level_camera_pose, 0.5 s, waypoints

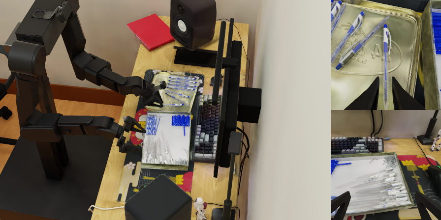R -102 1627 1319, 91 38 -15, -16 -1 -99, 99. L -21 1712 1610, 65 76 2, 3 1 -100, 19. Camera 1726, 0 74 68, 100 0 0
R474907580591538485484499401099 L495928652565576502503501400019

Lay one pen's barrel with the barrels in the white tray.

L495929652564577502503500400020
